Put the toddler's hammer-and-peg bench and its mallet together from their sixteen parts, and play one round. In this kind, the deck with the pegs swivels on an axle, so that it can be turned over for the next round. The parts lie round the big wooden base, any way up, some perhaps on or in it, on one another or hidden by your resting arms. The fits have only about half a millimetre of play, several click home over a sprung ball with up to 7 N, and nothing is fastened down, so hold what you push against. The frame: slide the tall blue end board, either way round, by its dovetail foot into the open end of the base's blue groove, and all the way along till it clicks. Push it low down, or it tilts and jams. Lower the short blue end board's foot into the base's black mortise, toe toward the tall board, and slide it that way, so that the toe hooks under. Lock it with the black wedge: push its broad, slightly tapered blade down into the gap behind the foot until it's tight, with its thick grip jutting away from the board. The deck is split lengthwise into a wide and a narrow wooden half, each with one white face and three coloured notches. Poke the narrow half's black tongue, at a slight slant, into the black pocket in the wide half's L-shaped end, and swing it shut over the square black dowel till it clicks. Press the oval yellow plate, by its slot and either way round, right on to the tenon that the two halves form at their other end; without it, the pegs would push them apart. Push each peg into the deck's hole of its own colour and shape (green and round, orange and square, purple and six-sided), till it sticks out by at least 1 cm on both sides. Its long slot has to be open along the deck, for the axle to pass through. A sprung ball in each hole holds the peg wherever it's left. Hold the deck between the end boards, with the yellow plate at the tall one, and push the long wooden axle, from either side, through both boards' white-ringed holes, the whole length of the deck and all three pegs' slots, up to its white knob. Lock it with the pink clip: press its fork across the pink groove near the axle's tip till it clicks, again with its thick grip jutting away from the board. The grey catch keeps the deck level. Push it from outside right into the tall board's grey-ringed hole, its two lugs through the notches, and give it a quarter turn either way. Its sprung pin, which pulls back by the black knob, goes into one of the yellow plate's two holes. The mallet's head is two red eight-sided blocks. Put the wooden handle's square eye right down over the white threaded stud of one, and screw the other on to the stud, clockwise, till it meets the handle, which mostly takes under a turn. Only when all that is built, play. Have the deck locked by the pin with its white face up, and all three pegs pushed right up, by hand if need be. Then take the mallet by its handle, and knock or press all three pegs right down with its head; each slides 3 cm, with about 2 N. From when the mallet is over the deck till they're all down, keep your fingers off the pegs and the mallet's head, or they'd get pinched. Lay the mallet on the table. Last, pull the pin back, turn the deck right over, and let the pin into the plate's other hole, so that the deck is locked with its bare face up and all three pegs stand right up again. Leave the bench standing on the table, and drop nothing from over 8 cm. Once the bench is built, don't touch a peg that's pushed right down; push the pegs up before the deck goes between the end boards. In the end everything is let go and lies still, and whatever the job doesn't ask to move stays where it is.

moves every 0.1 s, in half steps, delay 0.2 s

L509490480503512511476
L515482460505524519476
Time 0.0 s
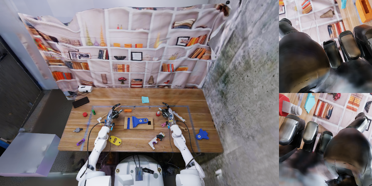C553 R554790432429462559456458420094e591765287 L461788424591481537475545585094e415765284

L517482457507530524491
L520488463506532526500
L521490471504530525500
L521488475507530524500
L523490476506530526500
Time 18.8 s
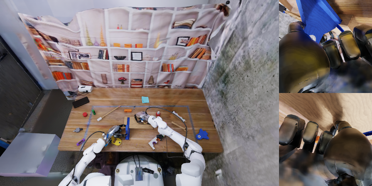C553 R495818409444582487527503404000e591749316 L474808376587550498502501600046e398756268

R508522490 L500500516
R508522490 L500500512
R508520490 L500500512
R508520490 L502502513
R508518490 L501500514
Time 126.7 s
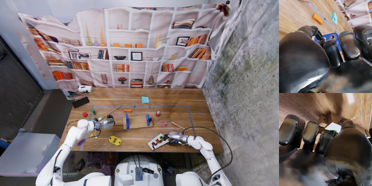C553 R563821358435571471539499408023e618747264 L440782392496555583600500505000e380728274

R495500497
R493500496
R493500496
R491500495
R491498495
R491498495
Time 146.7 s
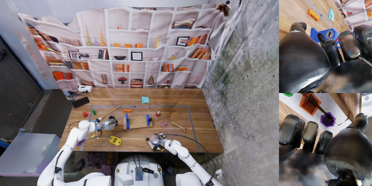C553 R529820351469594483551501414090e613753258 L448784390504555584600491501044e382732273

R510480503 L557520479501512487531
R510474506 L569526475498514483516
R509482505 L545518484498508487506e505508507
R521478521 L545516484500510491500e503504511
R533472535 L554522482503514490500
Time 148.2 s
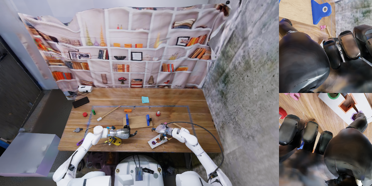C553 R543801368469593482551500414090e618746270 L487797376545548576589468467091e392746282

R532474536 L548516483503516499500
R534470537 L558520482506520501500
R543464549 L573520476504524500500e525502553
R532474536 L546512487503516499500e510488547
R531474535 L544516488504518505500
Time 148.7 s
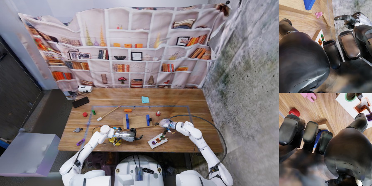C553 R551793377469593482551501414090e620743277 L501802370558545568582469452091e397749290

R535470540 L554522482507522508500
R542462551 L571520475508524507500
R546458553 L570520477508524507500
R546458553 L568520476509526509500e534482567
R544460552 L563520478510524510500e536480563
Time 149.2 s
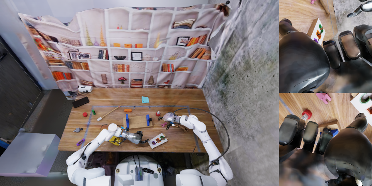C553 R558786386469594482551501414090e621739285 L515806366567544560573476436091e404748302

R526476531 L562520480511524513500
R511490513 L559520480510524515500
L555514483509520512500
R504502500 L533508491505512507500e521476539
R504502500 L525510491503508506500e517470539
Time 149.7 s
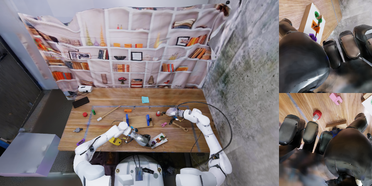C553 R563781393470594483551501414090e621736291 L530811361573546550561489421091e412745314

R503502499 L521514496509510509500
L524510490507510508500
L520506493504508505500
L516506495504506505500e516472529
L514506496504506505500e514466533
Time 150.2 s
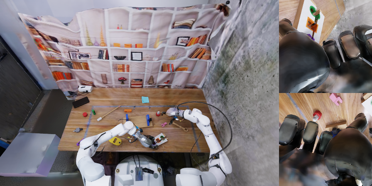C553 R564781393470594483551501414090e621736291 L535813359574548547556495417091e418741321

L511508497505506507500
L511508497503506506500
L512506495503506504500
L506504497e509482517
Le504482514
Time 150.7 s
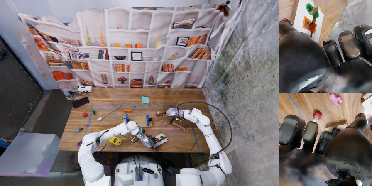C553 R564781393470594483551501414090e621736291 L539814358575550544552499414091e421737326

L496502503
hold
hold
hold
hold
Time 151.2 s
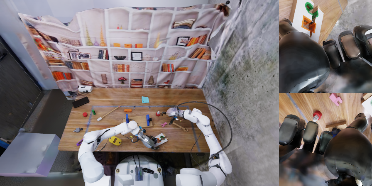C553 R564781393470594483551501414090e621736291 L539814357575550544551499414091e423736328

L515508511
L525516516502498501500
L527516513
L521514512e529492514
L516512511e527486517
L510514510
L507512508
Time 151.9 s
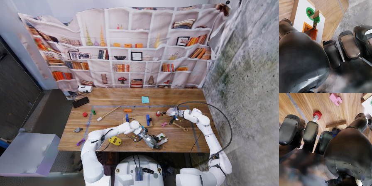C553 R564781393470594483551501414090e621736291 L545817361574550545552499415091e429736330

L509508505
L510508503
L511508504e519488511
L510506503e518484512
L503506504502500501460
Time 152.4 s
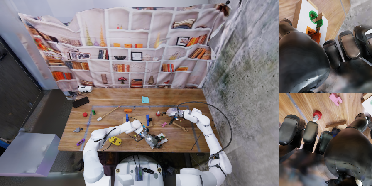C553 R564781393470594483551501414090e621736291 L547819362574550545552499415091e433736331

L497506501501500503460
L498502499500500500460
L498500499500500500460
L499500497500500500460
L499502497500500500460
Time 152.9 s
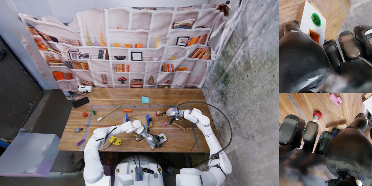C553 R564781393470594483551501414090e621736291 L548820363574550546552500415065e434734333

L501502498
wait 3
L500476500
L500452500
L499424502494486494490
L499408506489474487490
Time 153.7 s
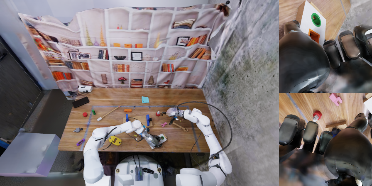C553 R564781393470594483551501414090e621736291 L547817362573551545552500415065e431732333

L495414502484470484490e433468492
L496422500484468484490e439474486
L489440499484468489490
L484450496482470488490
L483456497482470488490
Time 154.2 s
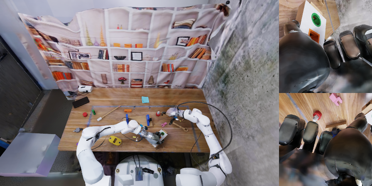C553 R564781393470594483551501414090e621736291 L545800363564551558573483434065e418727330

L480460498482468488490
L480462495481468489490
L478462495479470488490
L474462497479470488490
L470464500479468488490
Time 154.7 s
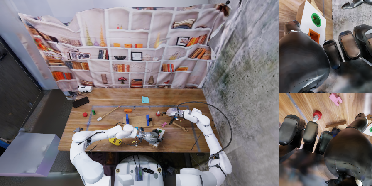C553 R564781393470594483551501414090e621736291 L540792363552557564586467461065e406727323

L467464498478468490490
L465464497478470490490
L462464499478472490490
L459468500477472492490
L454468500476470494490
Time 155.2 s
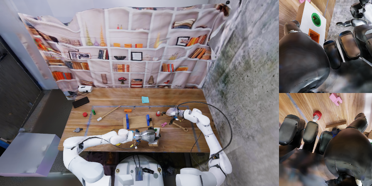C553 R564781393470594483551501414090e621736291 L531785363538567564589455493065e396726314

L453468499475470491490
L450468500475472491490
L447470500474474493490
L443470503474474493490
L441470504474474493490e468472450
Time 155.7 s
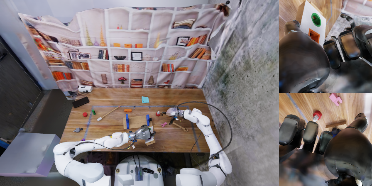C553 R564781393470594483551501414090e621736291 L518781362527580554584453527065e387721304

L436470503474474493490
L435472502474474493490
L432474503474476493490
L429474504474478493490
L456478505487488495490
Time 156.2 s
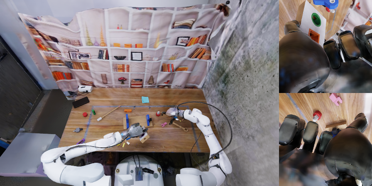C553 R564781393470594483551501414090e621736291 L502776362521590537572460557065e380713292

L455480507487488495490
L452484508474486497490
L454484509486488497490
L473480508503494495490e498532442
L451488493493488492490e497528418
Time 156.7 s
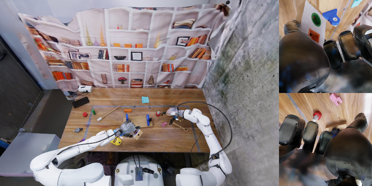C553 R564781393470594483551501414090e621736291 L491774363520596522563470572065e377707284

L423490489479482488490e498524401
L418486491476480489490e497524402
L396482493468476487490e499534392
L378478494463474484490e501552384
L371476497463472484490e504562386
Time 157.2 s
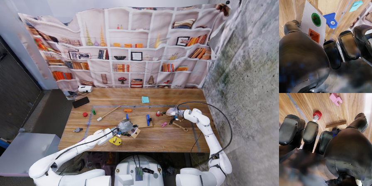C553 R564781393470594483551501414090e621736291 L486774363522596518560472575065e377712277

L353480500460470482490e505566388
L337486505459470484490e508560399
L343492506463472484490e508548420
L368504511473478487490
L408516508479488488490
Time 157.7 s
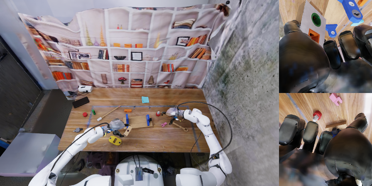C553 R564781393470594483551501414090e621736291 L465773361531595495546489588065e378721265

L424522505479492488490e505520503
L451516505488494493490e509528500
L468526508493496492490
L472542505491500491490
L460562505487500490490
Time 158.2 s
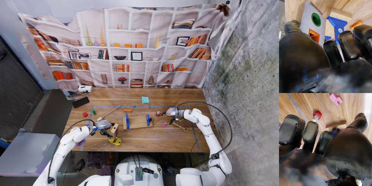C553 R564781393470594483551501414090e621736291 L449779361539591484540499592065e379727261

L476536505492500493490e512530520
L490534506e516538513
L501534507500502496490
L499540506
L501532507
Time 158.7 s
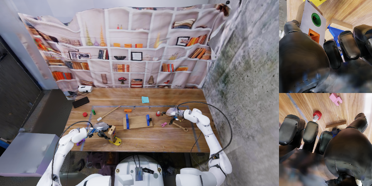C553 R564781393470594483551501414090e621736291 L443792361543588478540504591065e382733265

L501522507500500496490
L502512505
L501508507
L503508506
L502508505
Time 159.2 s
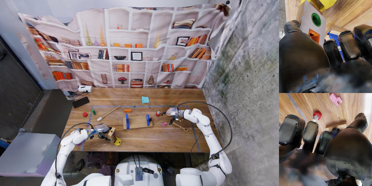C553 R564781393470594483551501414090e621736291 L442799361544587477541504591065e384737267

L503508504
L502506505
L504506505
L503500506
L503496504
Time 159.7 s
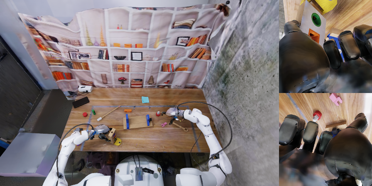C553 R564781393470594483551501414090e621736291 L443803361544587477541504591065e385739268

L502492505
L502492505
L502492505
L503494504
L501494503
L501496503
hold
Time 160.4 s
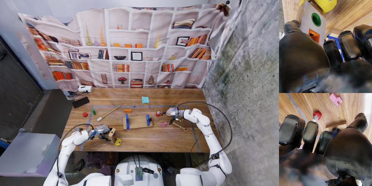C553 R564781393470594483551501414090e621736291 L443803362544587477541503591065e385740268

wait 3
L502504501
L502510501
L502510501
L503504499
hold
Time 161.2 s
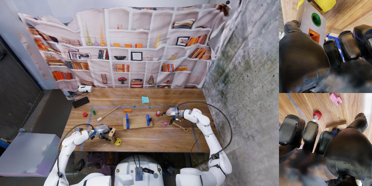C553 R564781393470594483551501414090e621736291 L443803362545587477541503591065e386740269

L501502498
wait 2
L500506500
L500508500499500497490
L500508500
L500508500
L500510500
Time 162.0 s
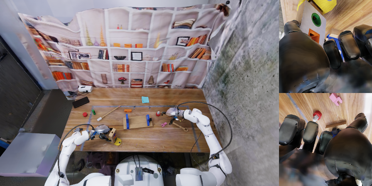C553 R564781393470594483551501414090e621736291 L443805362546586477541503591065e386741269

L501510498
L500510500
L500512500
L500514500
L500500500
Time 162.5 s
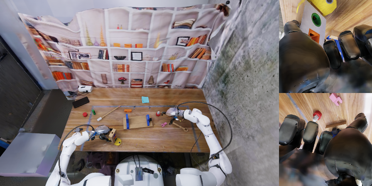C553 R564781393470594483551501414090e621736291 L443807362546586478541502591065e387742270

L500500500500500500490
hold
hold
hold
hold
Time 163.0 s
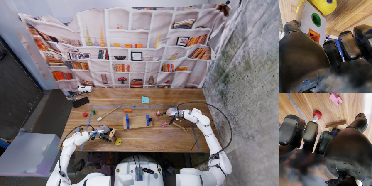C553 R564781393470594483551501414090e621736291 L443807362546586478541502591065e387743270

L500504500
L500508500
L500510500
L498512499499502502490
L499514497
L499518497
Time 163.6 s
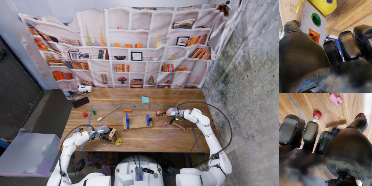C553 R564781393470594483551501414090e621736291 L443807363547586478541500591065e388743271

L500500500500500500490
L500500500
L502496501
hold
hold
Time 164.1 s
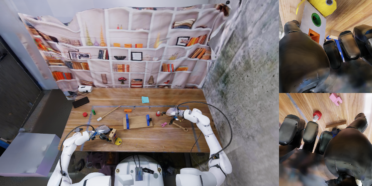C553 R564781393470594483551501414090e621736291 L444808363546586478542501591065e388744271

L500502500
L499508497499500502490
L497512496
L498516495496502503490
L497518494
L499516493496502503490
L498518492495500504490
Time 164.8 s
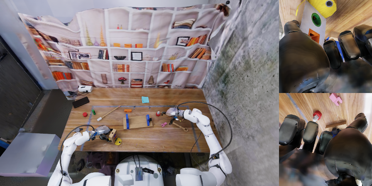C553 R564781393470594483551501414090e621736291 L443809363546586477542502591065e388744272

L499524490494500506490
L497522489495500504490
L497522489495500504490
L497522489495500504490
L497522489495500504490
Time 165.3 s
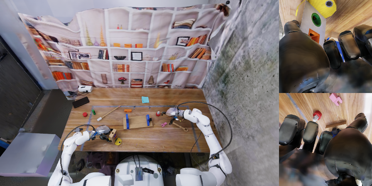C553 R564781393470594483551501414090e621736291 L444809363545586477542502591065e388744272

L497522489495500504490
L497522489495500504490
L497522489495500504490
L497522489495500504490
L497522489495500504490
L497522489495500504490
L497522489495500504490
L498516492496500503490
L498510495497500501490
L499504497500500500490
L500498500
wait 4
L500486504500494500490
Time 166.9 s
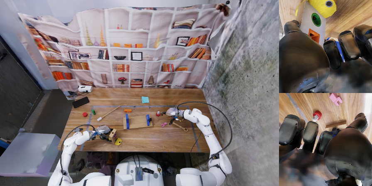C553 R564781393470594483551501414090e621736291 L444809363545586477542502591065e388744271

L498472508500488500490
L497476514502478501490
L496492519500468500490
L497500517500464500490
L499500518501464498490
L499496518501464498490
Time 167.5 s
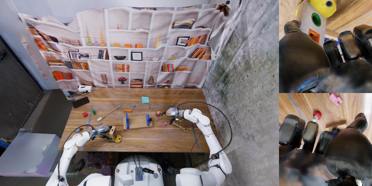C553 R564781393470594483551501414090e621736291 L442806368548587487521502598065e387743262

L498496520500464500490
L500496521500464500490
L501494523501464498490
L503494523501464498490
L502494524501464498490
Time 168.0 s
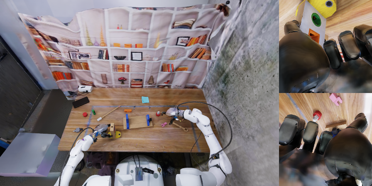C553 R564781393470594483551501414090e621736291 L441806374550587503489503599065e391747250

L505494524501464498490
L505494524501464498490
L508494523503468499490
L509492521504474497490
L511492518502478497490
